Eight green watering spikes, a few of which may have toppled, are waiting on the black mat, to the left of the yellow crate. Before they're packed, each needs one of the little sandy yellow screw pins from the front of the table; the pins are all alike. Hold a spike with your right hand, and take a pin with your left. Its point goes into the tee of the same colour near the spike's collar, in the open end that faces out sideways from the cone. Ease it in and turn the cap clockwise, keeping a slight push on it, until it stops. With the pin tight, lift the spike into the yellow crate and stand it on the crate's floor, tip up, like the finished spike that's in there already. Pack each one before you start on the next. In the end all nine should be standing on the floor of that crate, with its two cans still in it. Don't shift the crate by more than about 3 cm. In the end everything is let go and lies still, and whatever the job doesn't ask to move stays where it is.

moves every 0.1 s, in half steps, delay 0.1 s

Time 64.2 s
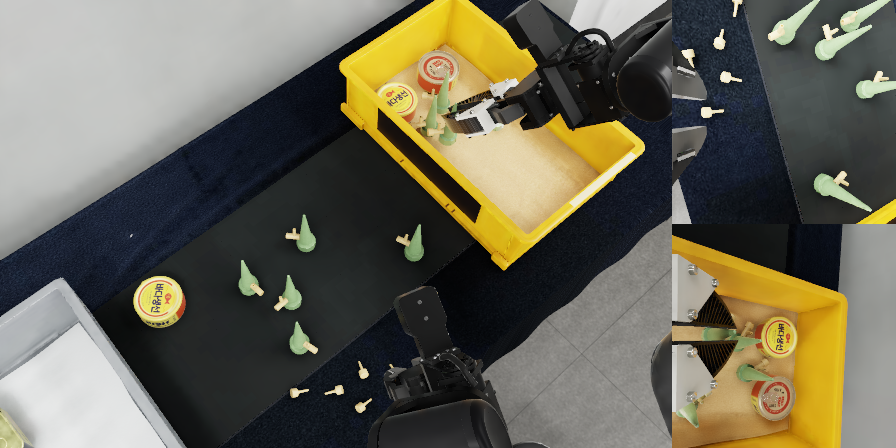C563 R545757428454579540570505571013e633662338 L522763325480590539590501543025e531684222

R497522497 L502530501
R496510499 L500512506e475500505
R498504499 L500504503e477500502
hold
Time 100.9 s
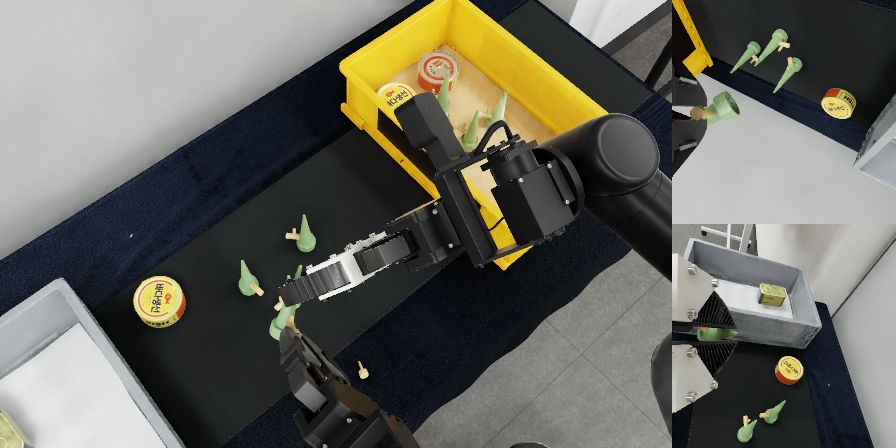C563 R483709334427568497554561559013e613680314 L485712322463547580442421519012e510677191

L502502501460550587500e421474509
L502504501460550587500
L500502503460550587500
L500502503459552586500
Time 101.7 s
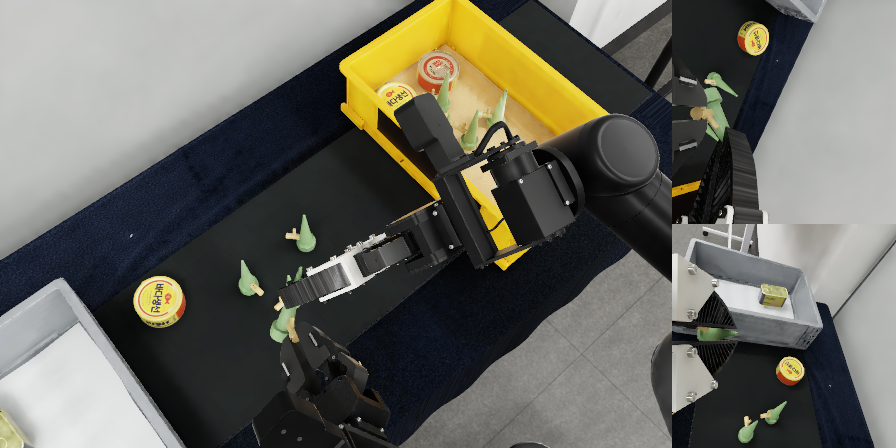C563 R483710333427568496553561559013e613680314 L485713322463547580572460557012e480663195

L500500500500500500500
L500500500500500500500
L501504498491510516500
R497496500 L499498502494508513500
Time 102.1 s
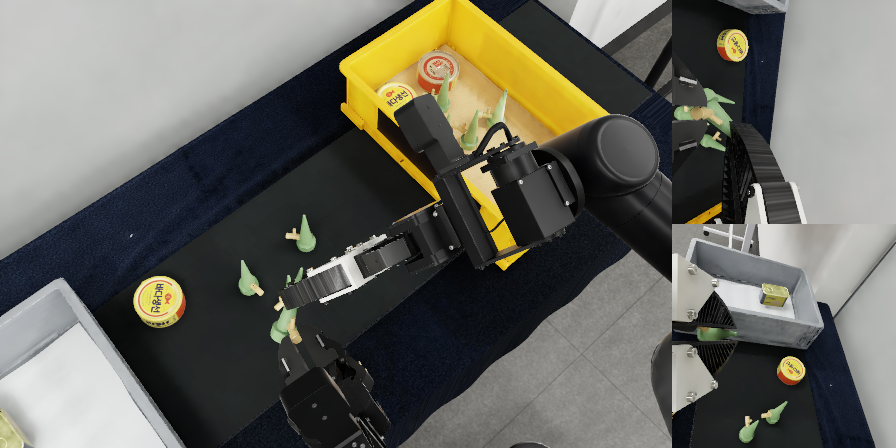C563 R483710333427568496554561559013e613680314 L486713322463548580586484549012e476660196

hold
hold
L500500500493510515500
L500500500486518532500
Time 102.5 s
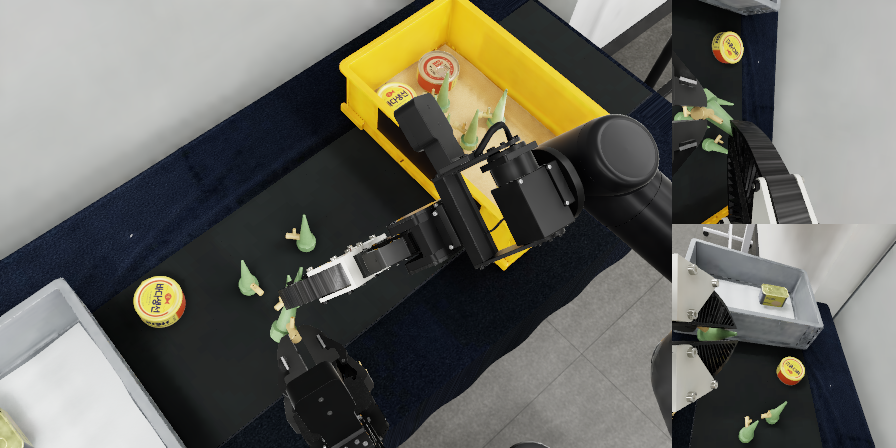C563 R483710333427568496553561559013e613680314 L486713322463547580587487548012e475659196

L500500500500500500500
L500500500500500500500
L500502500496504507500
L500502500498504506500
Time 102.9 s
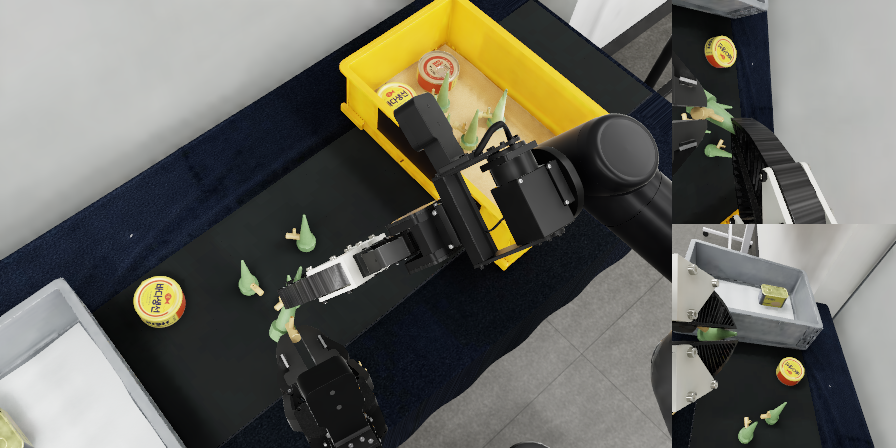C563 R483710333427568496553561559013e612680314 L485713322462547580590496544012e473658197

hold
hold
hold
hold
L501502498500500500514
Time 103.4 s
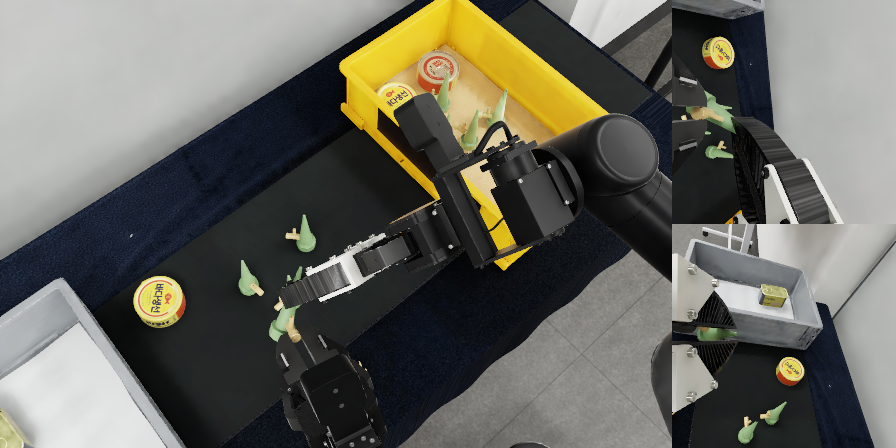C563 R483710333427568496553561559013e613680314 L485713322463547580590496544012e473658197

L500502500500500500514
Re519492521 L501500498500500500512
R503506505e524488528 L500498500500500500505
R506506508 L504496495
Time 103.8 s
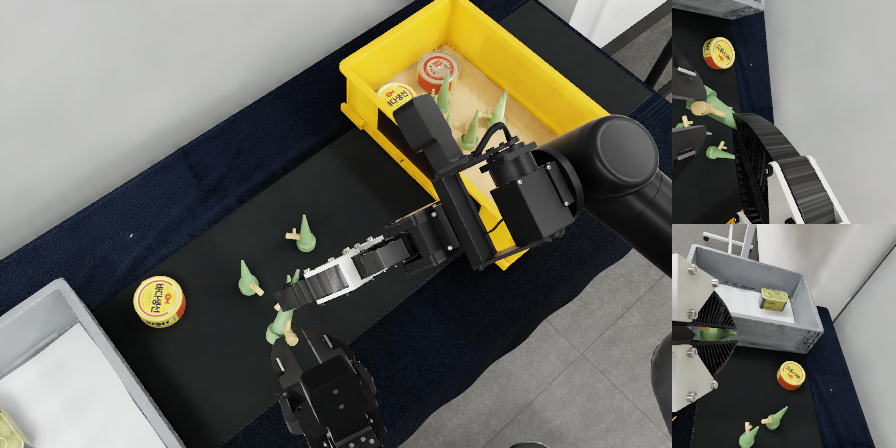C563 R483709333426568496553561559013e614680315 L485713322463547580590497544025e473658197

R502502504 L505494491
R502500504 L509500487497496495500
Re516490521 L510504488495494490500
R510504513503500500490e525488526 L513512490493490484500
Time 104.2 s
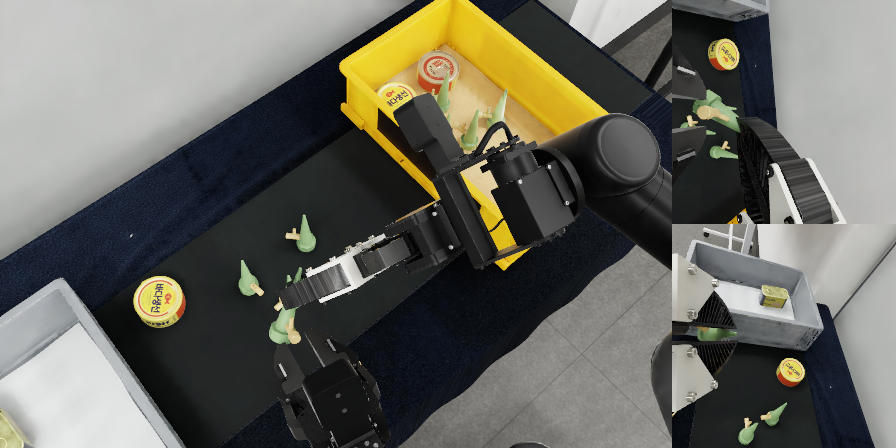C563 R483709333426568496553561558013e616679318 L487714320462550578589495546025e473658197

R519508524505500497490 L514518493493486478500
R540514552511504493490 L515532497491482471500
R556516574514506493490 L516540500487478466500
R573522596518508491490 L515548505484474463500
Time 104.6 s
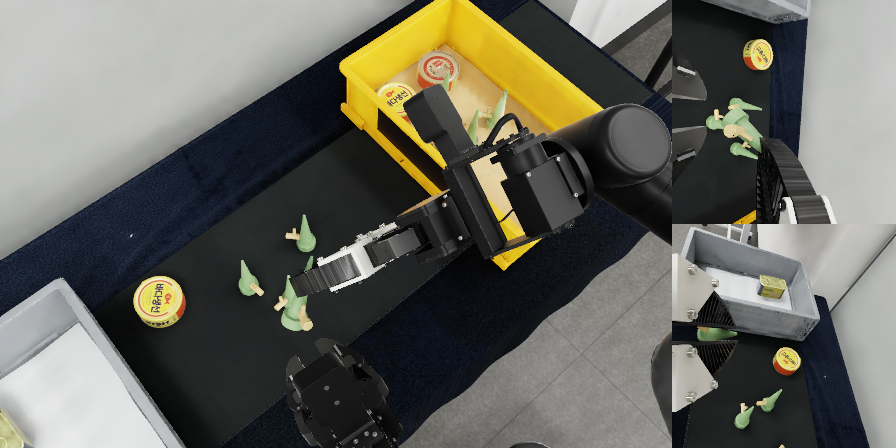C563 R488711339428569500555557561013e620677321 L490719318464561570581484556025e475661198

R582526604519508490490 L511550509483470464500
R585526610520508488490 L511552509482468466500
R585528610520510488490 L511554509482466466500
R585526607519508487490 L511556509483464467500
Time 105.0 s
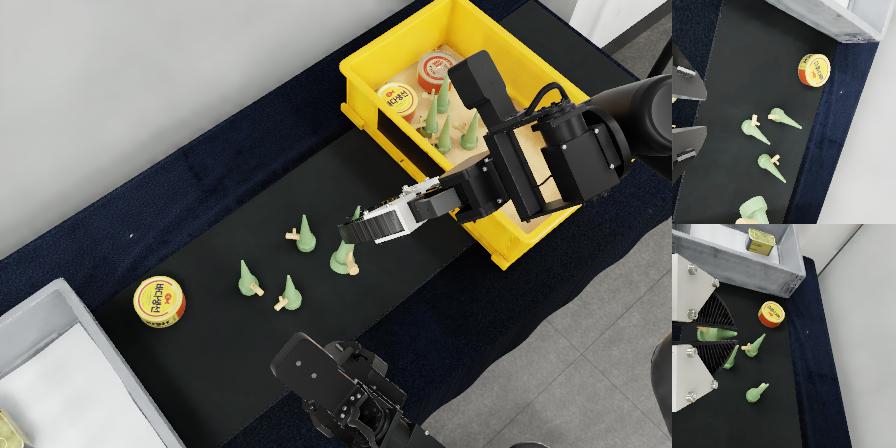C563 R503716360433573514562544565013e630672325 L493730319469579554562474574025e481668206

R586526605519508487490 L509556508482464469500e550540543
R585526610519508487490 L510556506479462472500
R587528608519508487490 L510556506478460473500
R587528608520508486490 L512556508478460473500
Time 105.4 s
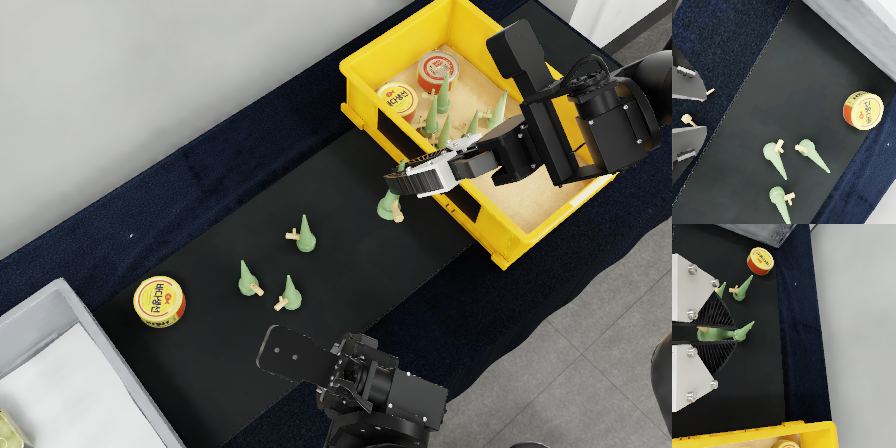C563 R521721383441576529569528567013e640666329 L496743320477592532530476592025e492676217

R588526606519508484490 L510556506478460476500
R585526604517508486490 L508556509477460481500
R584524608519508487490 L509558508476462482500
R582532601516508487490 L506556505480466486500
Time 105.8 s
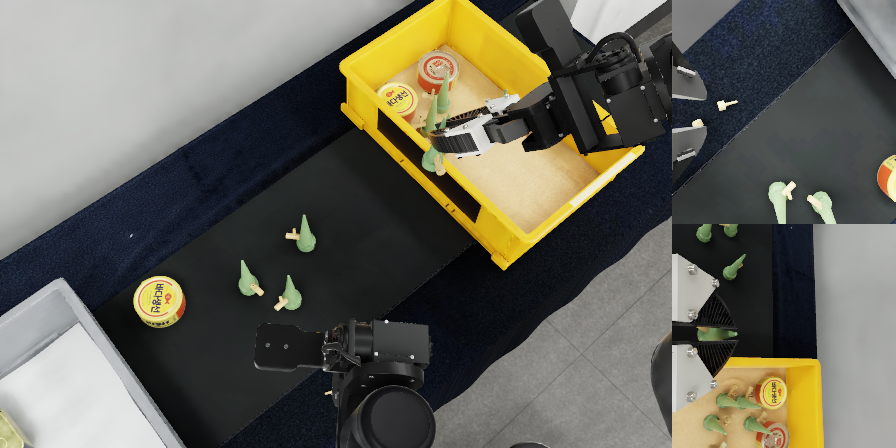C563 R536725402449576540573514567013e645662331 L499754321485598513504487599025e500679228

R579538596514508486490e513486506 L502554504483470489500
R559566569512506489490e503500497 L503550503487478491500e508488552
R539586549508504494490 L500544503491484495500e499486547
R520616514 L496532502494492500500
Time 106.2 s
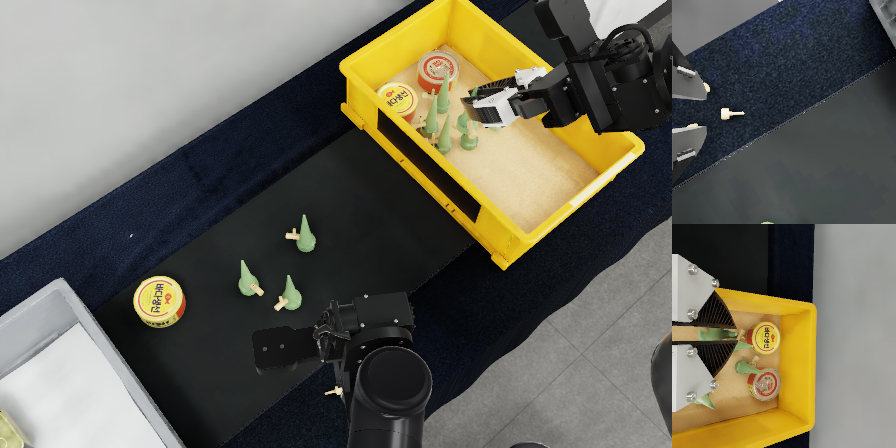C563 R549734420458575550577501563013e647660331 L500764322492600500485498599025e506678239

R510626501 L499524502
R501608493 L499512502
R500586494 L499502502e482492509
R497548503 L502498504e477490509
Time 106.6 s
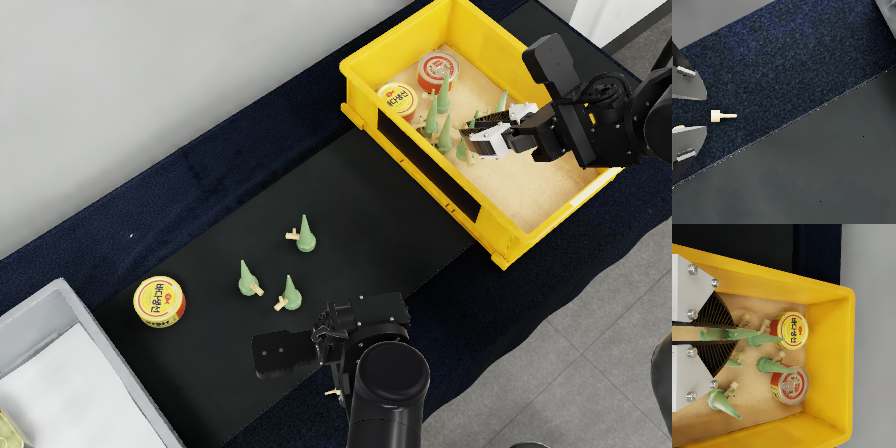C563 R551756421459576550577500563013e644664329 L500769322492600498482501598025e506677243

R497526500 L496496505
R496506505 L499496504
R496498505
R497496503
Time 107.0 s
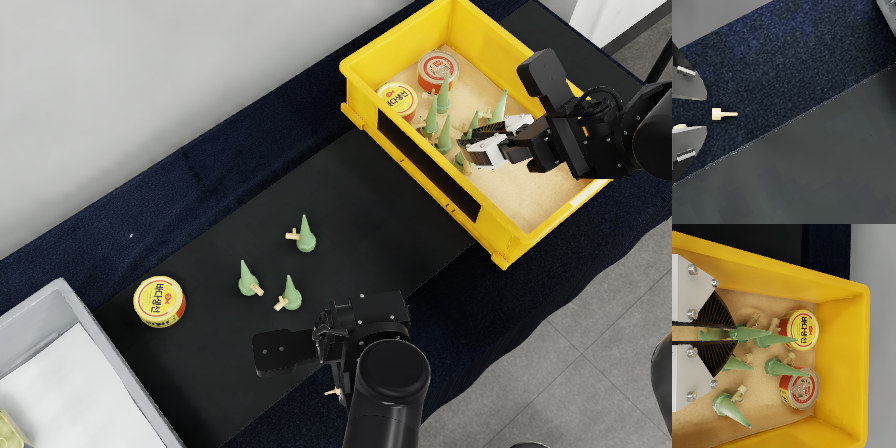C563 R551762420459576550578500563013e641666328 L499768322491600498482500598025e503676244

R497496503
R497496503
R497496503
hold
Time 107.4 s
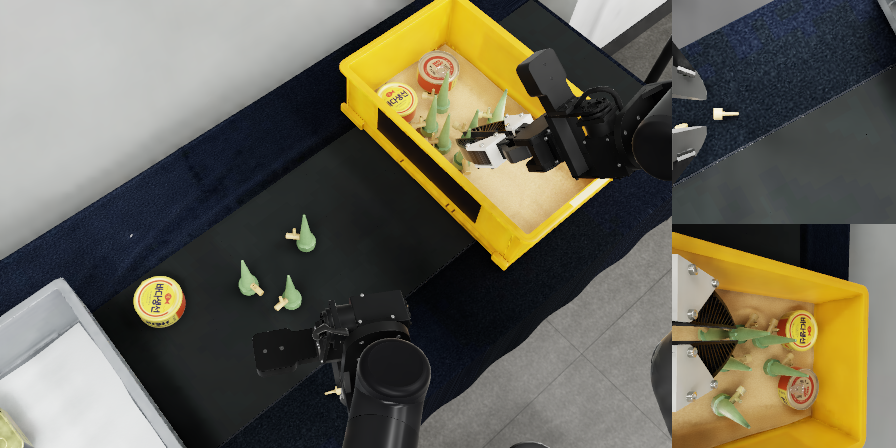C563 R551761421459576550578500563013e641666328 L500768322492600498482500598025e503676244

hold
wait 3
R500504500
R498508499
R500510497
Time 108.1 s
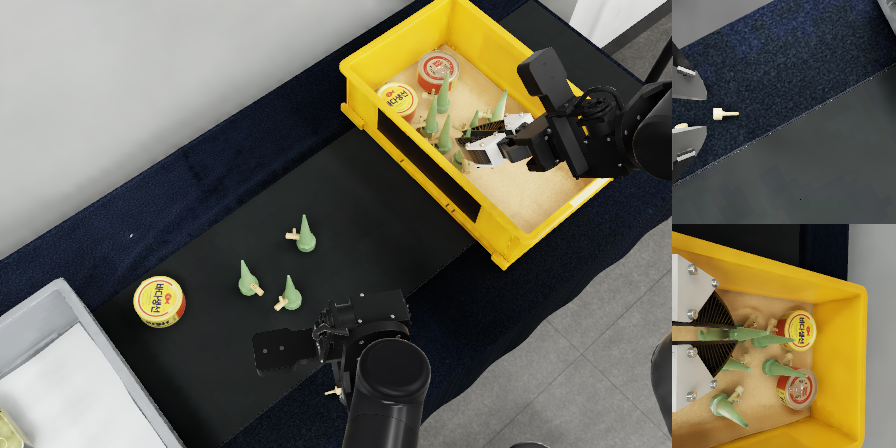C563 R551761421458576551577500563013e641666328 L500768322492600498482500598025e503676244

R498510496
R498512499
R498512499
R498512496
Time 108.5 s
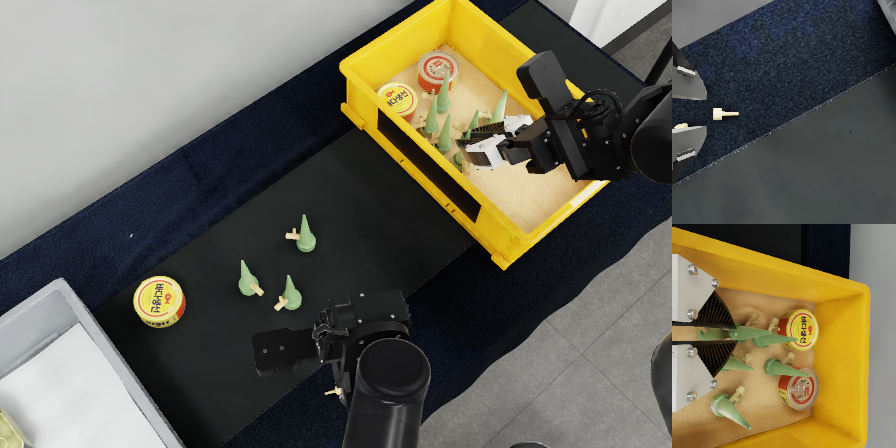C563 R551763422458575551577500563013e641666328 L500768322492600498482500598025e503676244

R500500500
R500500500500500500490
hold
hold
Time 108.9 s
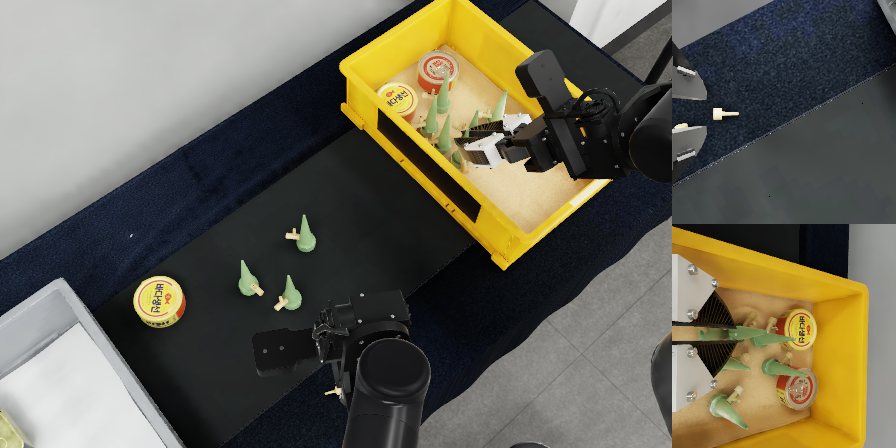C563 R550762422458575551577500563013e640666329 L500768322492600498482500598025e503676244

R503504497
R503504497
R501502498
hold
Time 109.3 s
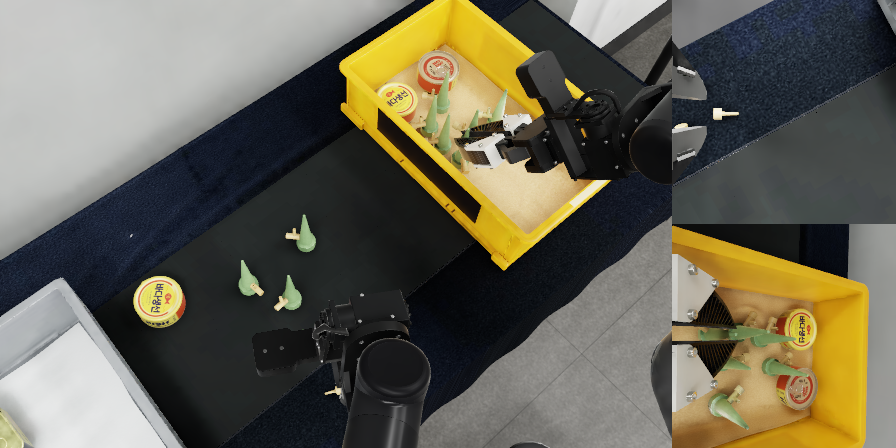C563 R550763422458575551577500563013e641666328 L500768322492600498482500598025e503676243

hold
R498502499500500500520 L501500498503508500500
R498502499500500500520 L504500498504514501500
R498500499500500500517 L508500497507526504500
R500500500500500500509 L514498496512536505500
R503492497 L514498493515546507500e457494455
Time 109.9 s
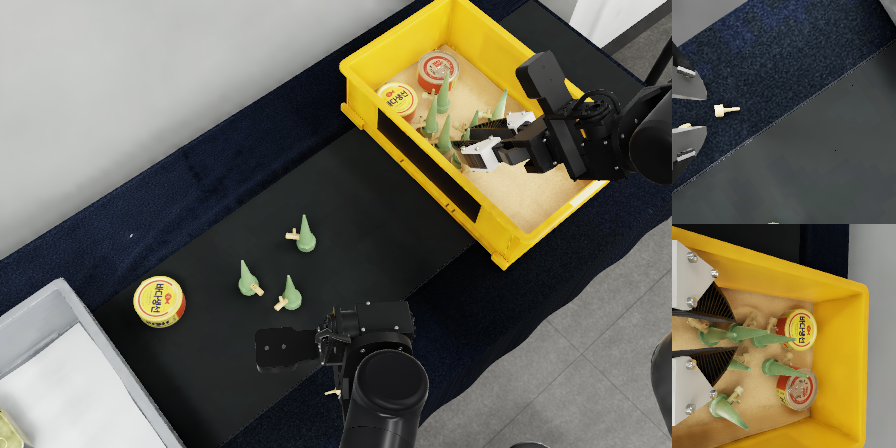C563 R550763422458575551577500563029e641666328 L500768323490599504496495600025e500676239

R504486495 L516496493517552511500e454490455
R508462494 L521494494518556516500
R511444493 L522492495518558516500
R507414495 L521494491517560520500
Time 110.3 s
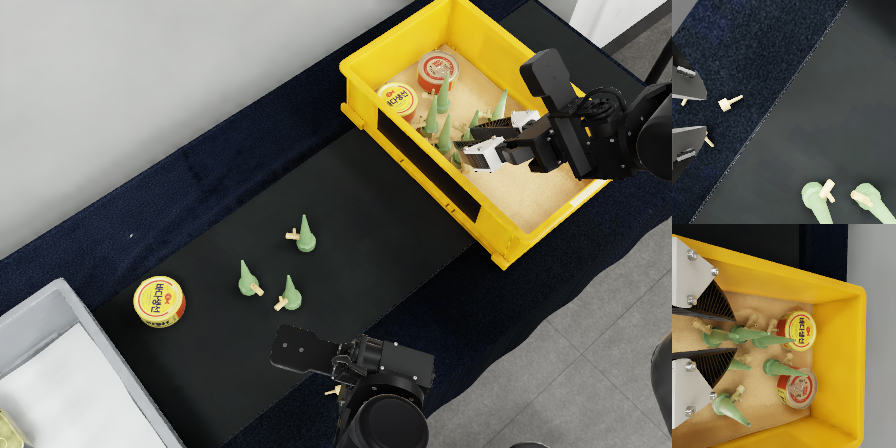C563 R551759420458575551578500563031e643665328 L503767322486597522533484593025e491674231

R504400493 L518494494517558523500
R482404482502496501500 L522496493516558524500
R465420467501492498500 L519494493516556527500
R438456437498488499500 L516496493517552530500e485492477
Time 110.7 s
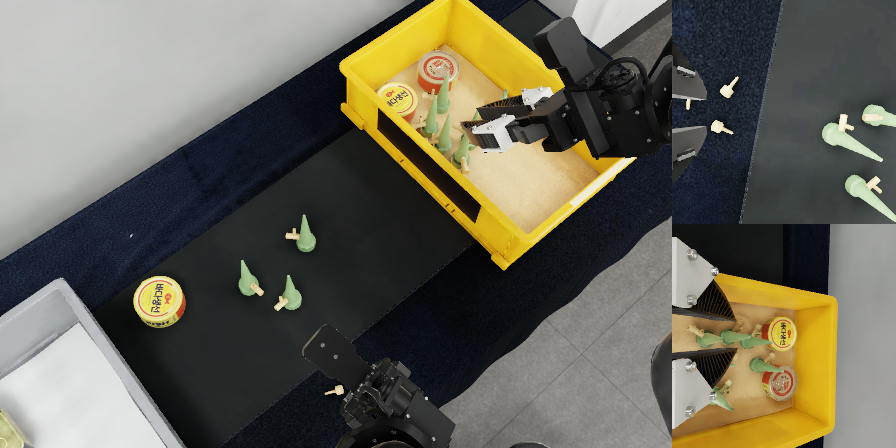C563 R550741415458576550576500565031e648662329 L507765321483589543574483565025e484671224

R419478423498486499500 L518500494514550530500e491496482
R401502403497484497500e451540487 L518508494512542526500
R397508396497482497500e441544483 L513514498510536525500
R394508396497482500500 L506520502507526519500
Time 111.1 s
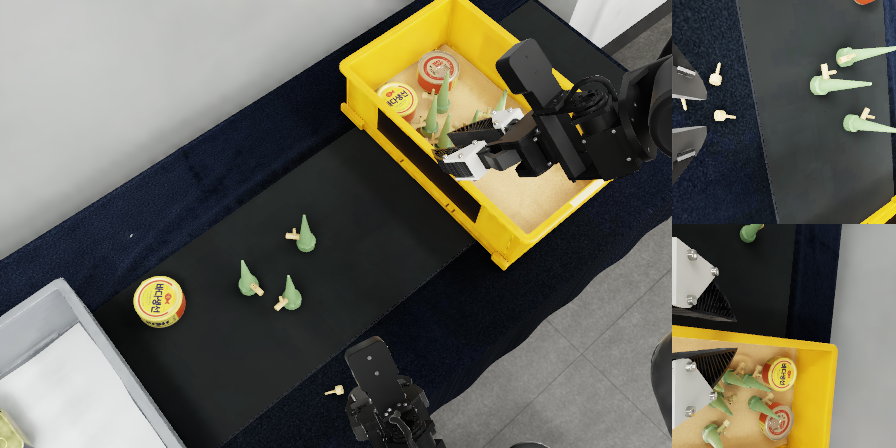C563 R536740401456578545571499571031e642666328 L510765321482581556591493540025e483670222

R397508399498482499500 L503522505505518515500
R398510397498482499500 L502520510503510508500
R397508396498482499500 L499520507
R398508397498482499500 L498510506
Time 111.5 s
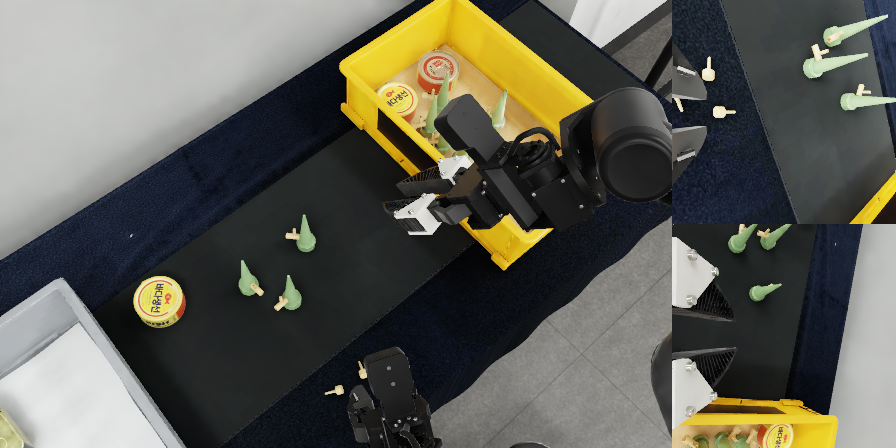C563 R517743381453579539562499578031e630672325 L510769322482577561596500530025e484671223

R398510397496482499500 L499504504
R403516404497482497500
R406518412498484499500
R422526434500488500500e441510483
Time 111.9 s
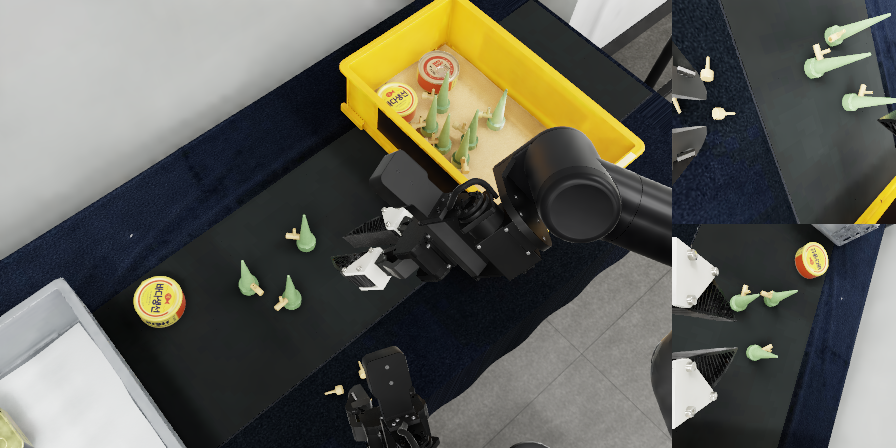C563 R498746361450581531553500585031e617676322 L510770322481577561596500530025e484671224

R437532454500490500500
R464530480
R480524496
R492512506
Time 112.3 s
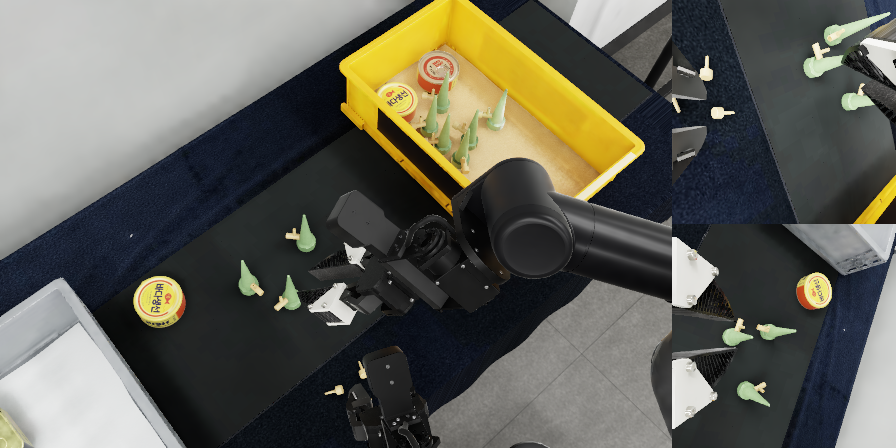C563 R488752353448581528548500588031e609677320 L510770323481577561596500529025e484671224

R496504502
R494496500
R496496502
R496496502
R499498502
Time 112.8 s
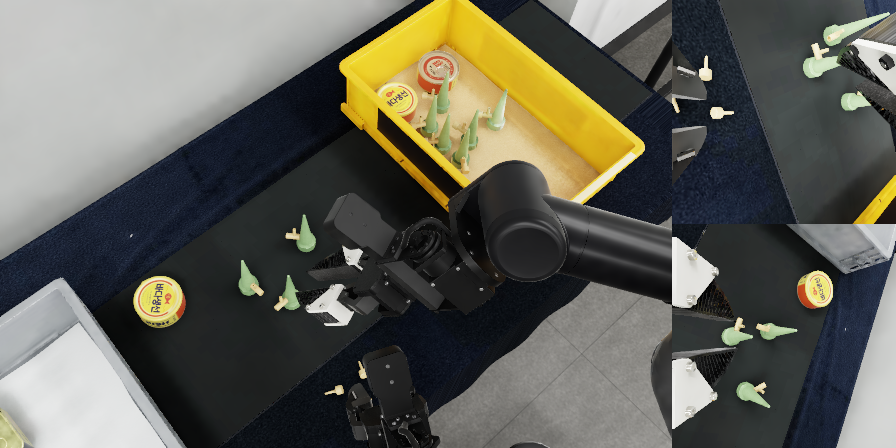C563 R487753354448581528548500588031e608677321 L510770323481577561596500529025e484671224

hold
hold
L499504504
L498510509
L494520516
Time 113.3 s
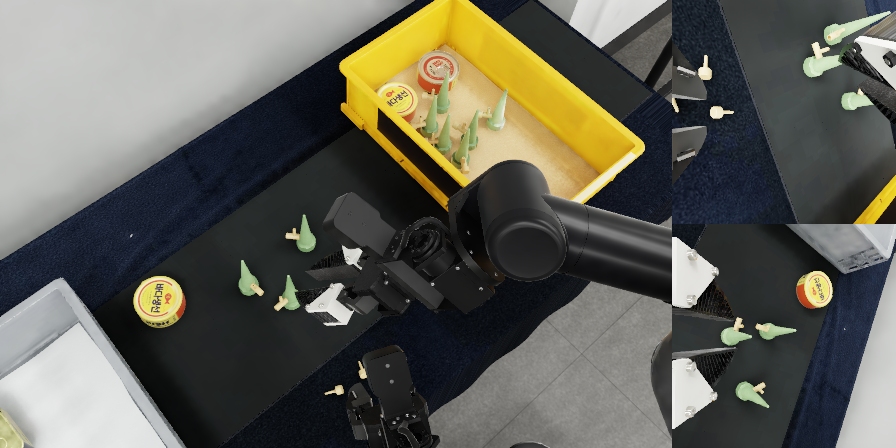C563 R487753354448581528548500588031e608677321 L510771323481577561596500529025e485672225

L491530523
L489528522
L490524518
L492516509
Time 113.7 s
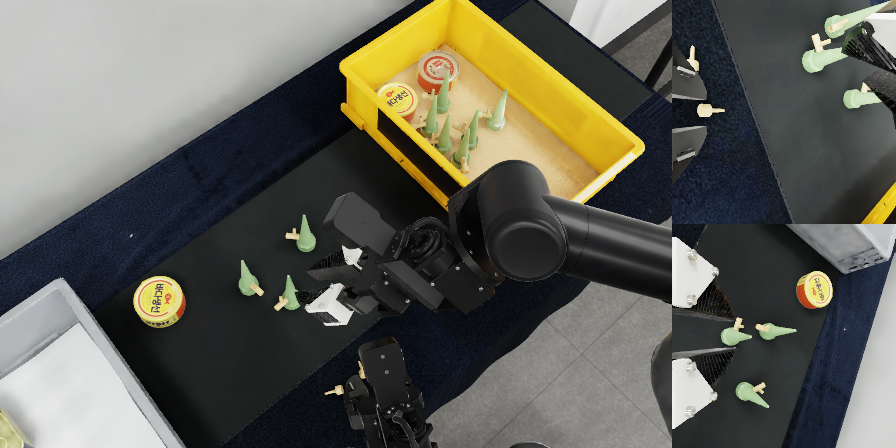C563 R487753354448581528548500588031e608677321 L509776328482577561596500529025e488673229

L496510505
L497504500500500503482
L499502502502500501482
L501502498500500500487
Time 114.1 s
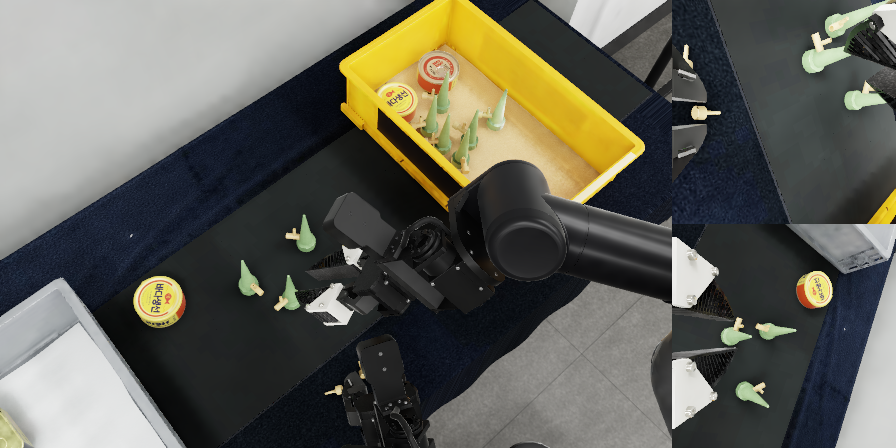C563 R487753354448581528548500588031e608677321 L508777329481577561596500529016e490674230

L501502496
L500490494
L497478495497502497500
L480446486498506487490
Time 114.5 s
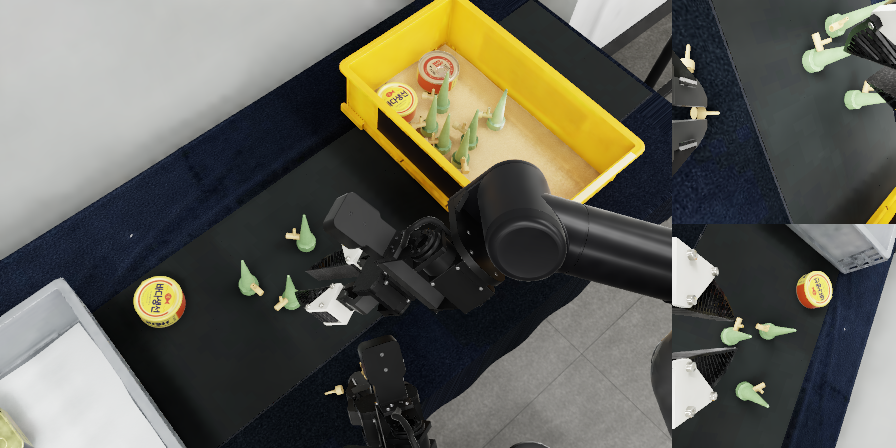C563 R487753354448581528548500588031e608677321 L509776328482578560596500529012e486671228

L466420479498508477490
L439400467497512466490
L433388459495516456490
L415384451494516455490e417400424
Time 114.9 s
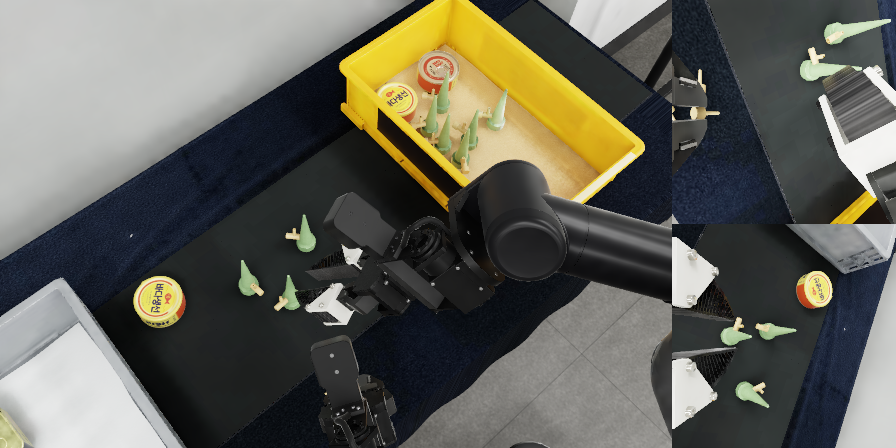C563 R487753354448581528548500588031e608677321 L502762320503581558596481522012e473661219

L417382453492516454490e438408440
L415386449489516454490
L408386451489516454490
L411398453487514460490
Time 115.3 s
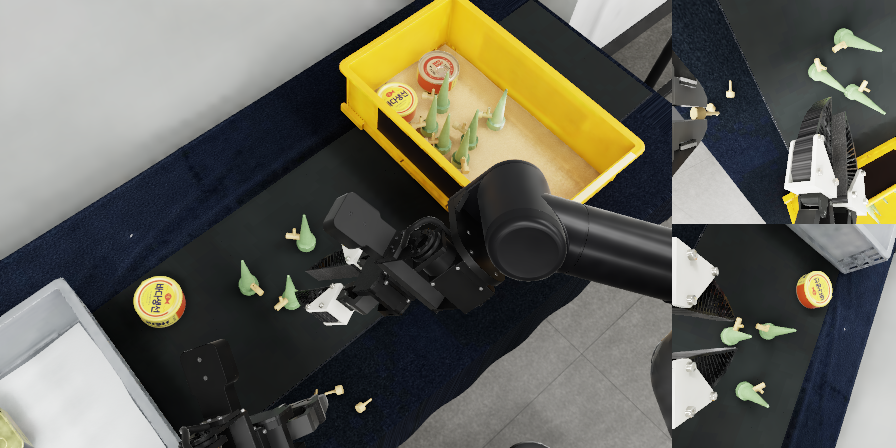C563 R487753354448581528548500588031e608677321 L489740308541578548585448512012e460643209

L417410458487510466490
L440436472491508477490
L457462482493504486490
L484484491497502492490
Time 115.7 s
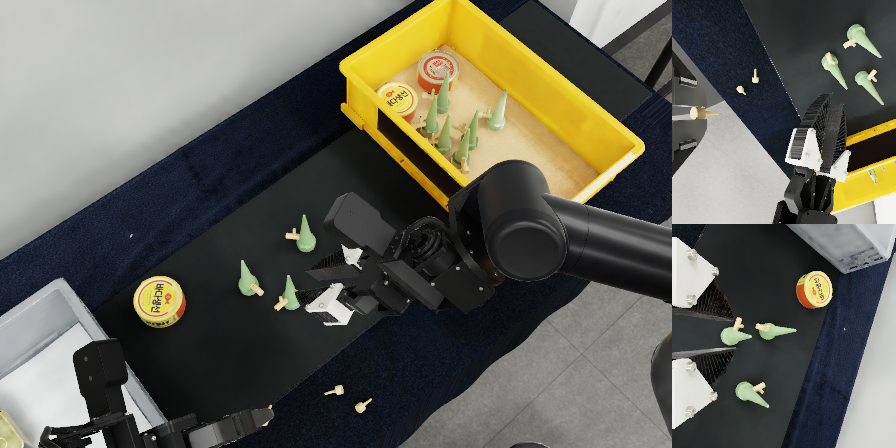C563 R487753354448581528548500588031e608677321 L476724300561569539572431510012e455635212

L491496498
hold
hold
hold
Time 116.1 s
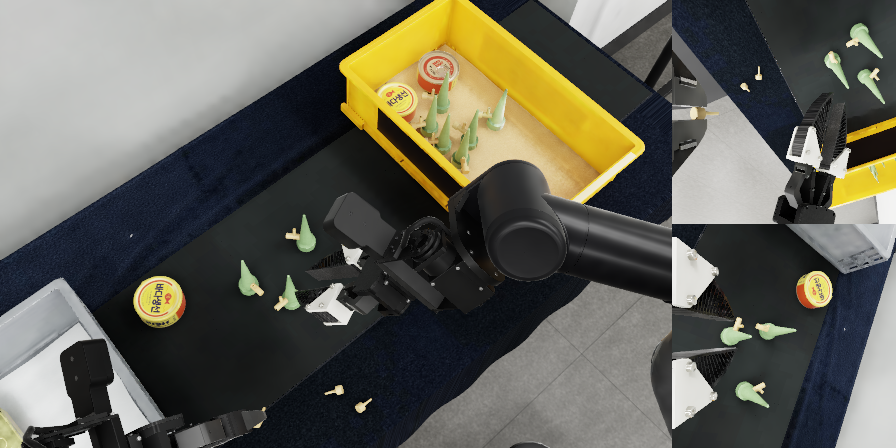C563 R487753354448581528548500588031e608677321 L474722300563568538570429510012e455634214

R493508505
R487516510
R474534515
R463544519
R467546517
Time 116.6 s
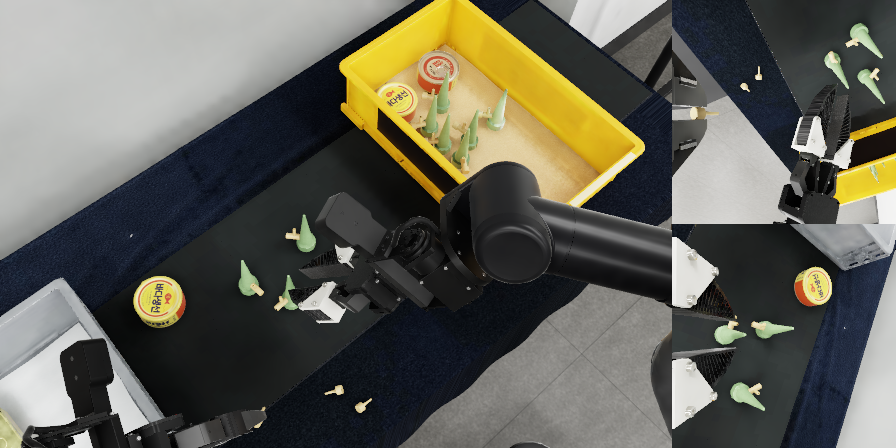C563 R484757356448580528548500588031e605676322 L474722300563568538570429510012e455634214

R471542515
R481528507e477488515
R489514504e489488517
R498504506500500500468
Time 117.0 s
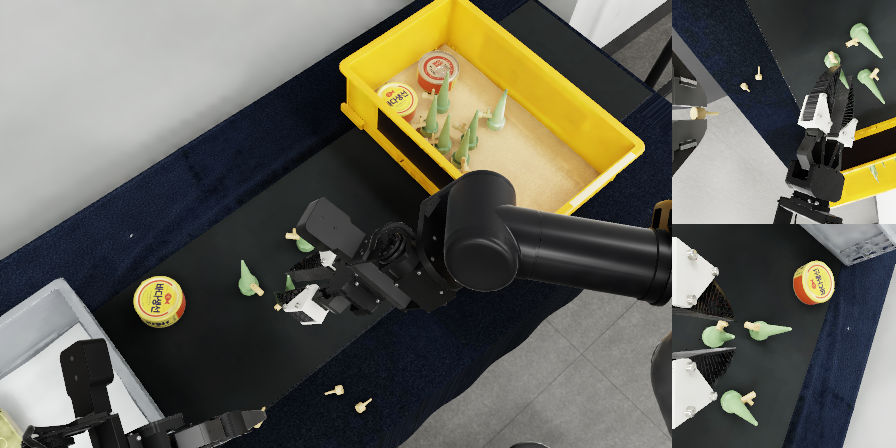C563 R479764358448581528548500588031e599675323 L474722300563568538570429510012e455634214

R502502507500500500468
R502502501500500500475
R501502498500500500488
R501492498500500500488
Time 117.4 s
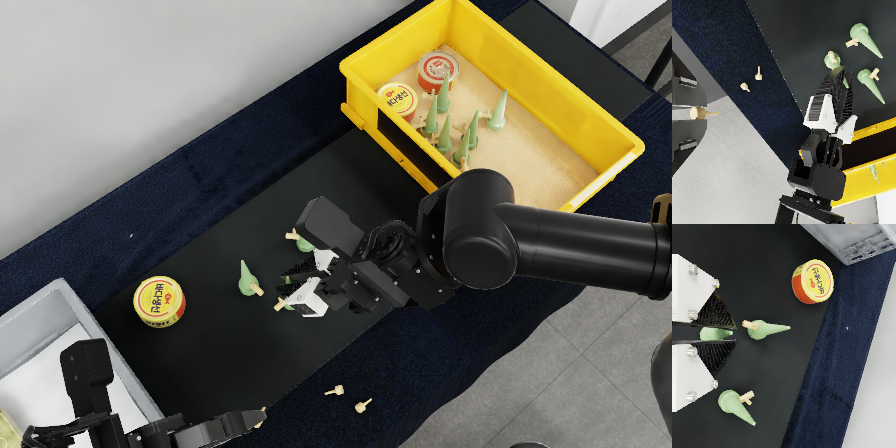C563 R478764359447580528547500588013e599674325 L474722300563568538570429510012e455634214

R503482500498500499488e506492518
R508456491493498502490e524488528 L507502511502506507490
R512436486491494508490 L510502522504512511490
R522416474480488514490 L524502546510520516490
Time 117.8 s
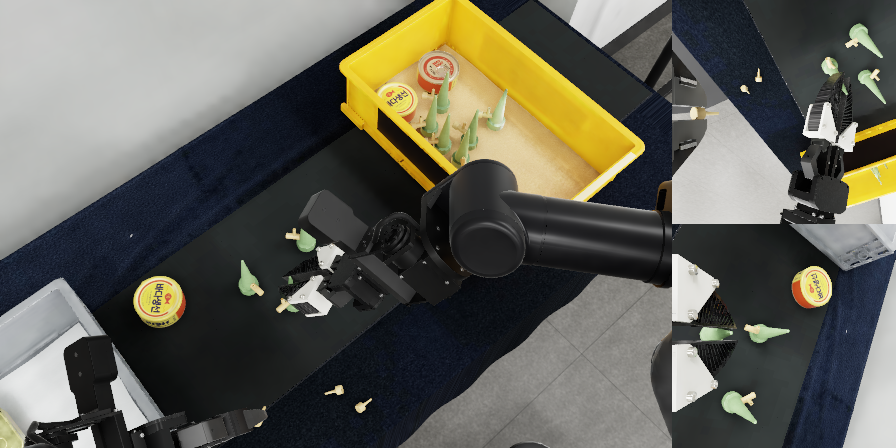C563 R480757356445580524546505589013e604672328 L475723302562570536573432507012e455634216

R535412459473484516490 L529506562513526522490
R546406458469484518490 L538506569513532524490
R546406450465482520490 L538508572512532526490
R545420457467484517490 L532508567510526522490
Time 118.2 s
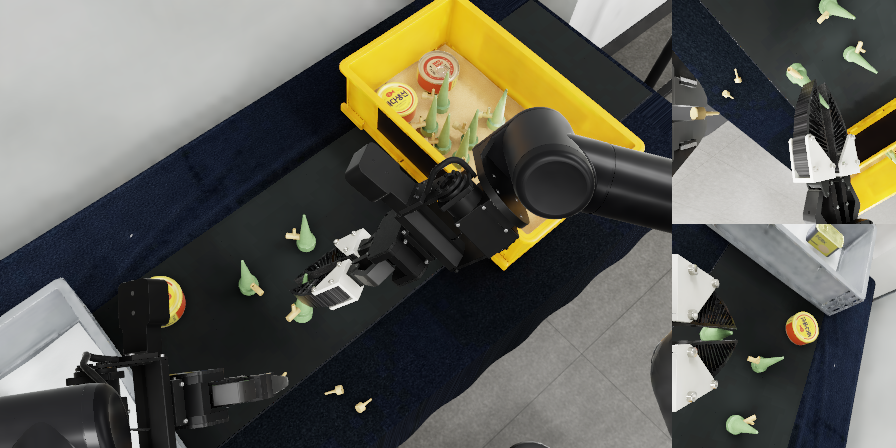C563 R486741347435576501534528590013e616669334 L481724313557576531582444488012e456635225

R540430466473486514490 L530510560509522518490
R529454475481490510490 L517510538504514511490
R520470486488494505490e520494501 L512508523503508505490
R509488492493498502490e507502495 L498506509e506510505
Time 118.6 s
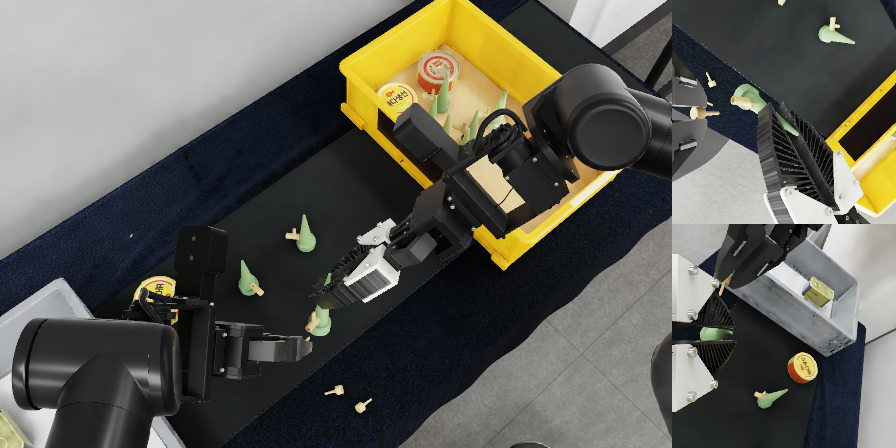C563 R493729340429569482522546586013e626664338 L487726323552581527585454474012e458636235

R500494497 L499504502
R498498496
R498498496
R497498497
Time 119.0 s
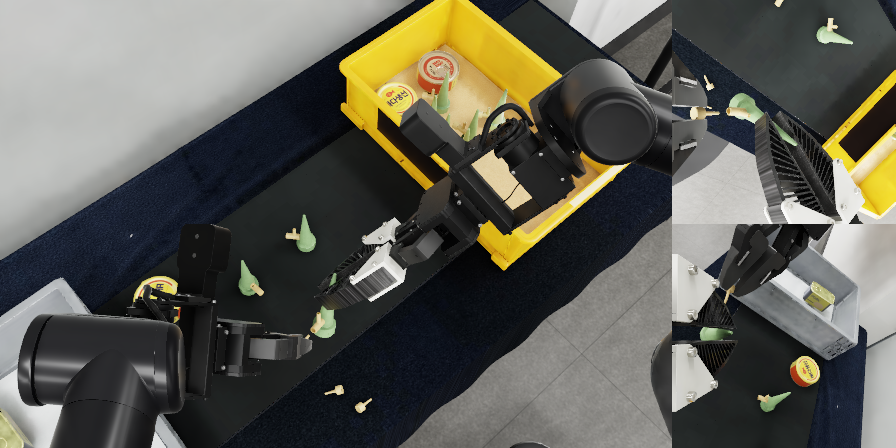C563 R494728339429568480522548585013e627664337 L487727324552581527585455473012e458637235

hold
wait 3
L500502503
L502504504501500498490
L502506507503500497490
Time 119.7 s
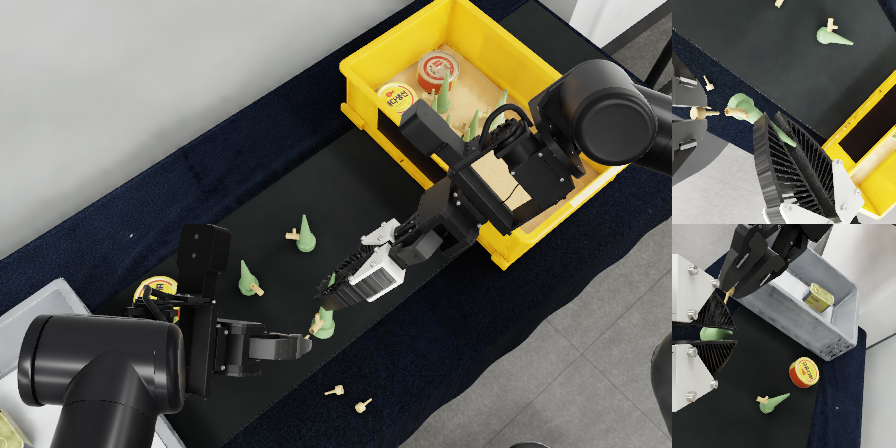C563 R493727339429568480522548585013e627664337 L487727324552581528585454473012e458637235

L503510508504500495490
L503510508
L505510507
L505506507
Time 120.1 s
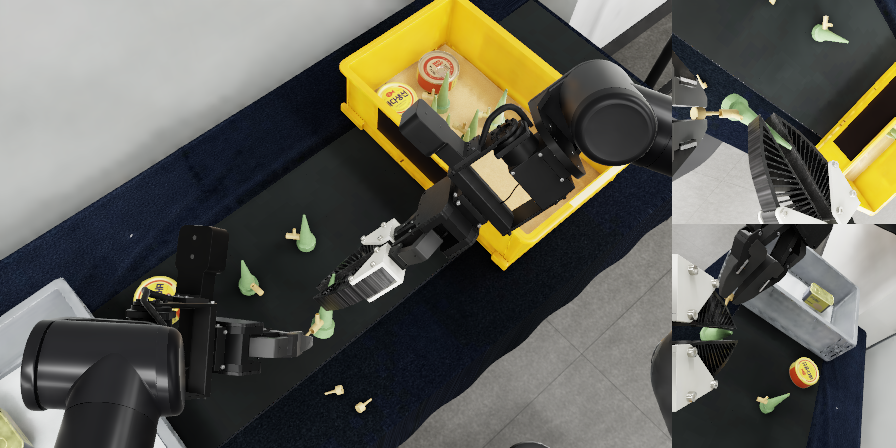C563 R493727339429568480522548585013e627664337 L487728326554579529584453473012e459638236

L506506505
L505506504
L505506507
L505506507
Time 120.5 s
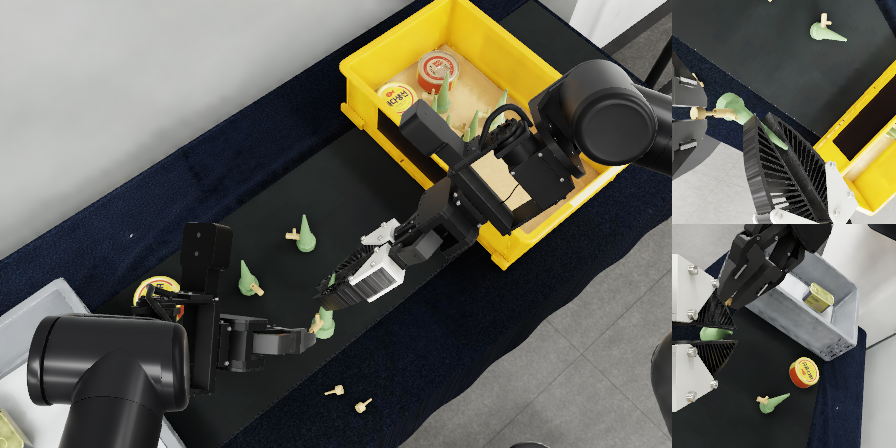C563 R493727339429568480522548585013e627664337 L488729327554579529584453472012e460639237

L505506507
L505508507
L508508509
L505506507
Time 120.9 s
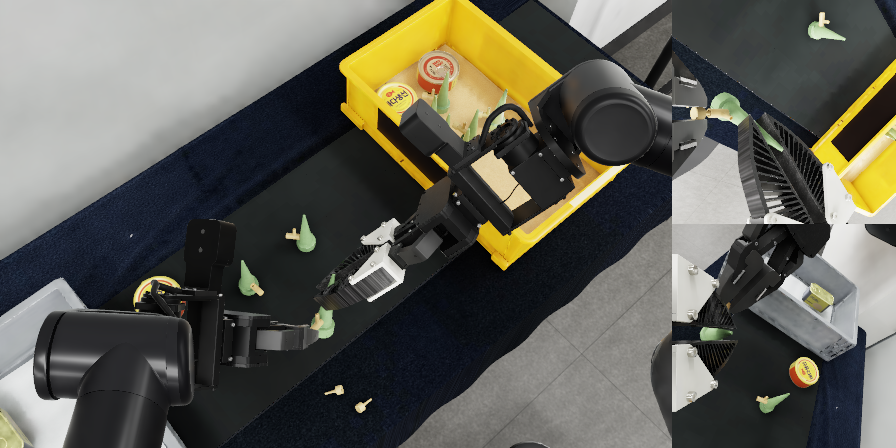C563 R493727339429568480522548585013e627664337 L489730328554579529584453472012e460639239

L503504505
L503504505
L505504504
L503502503
